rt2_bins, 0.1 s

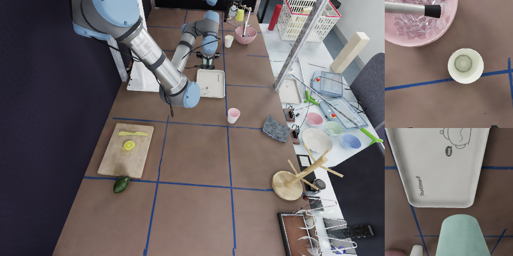R 438 -40 255, 1 69 -72, -100 2 0, 73. L 589 555 223, -4 6 -100, -15 -99 -5, 88. Camera 380 -1115 1004, -1 56 -83, 100 5 2

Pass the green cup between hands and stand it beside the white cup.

0 128 128 128 128 128 128 163 128 104 130 128 127 129 0
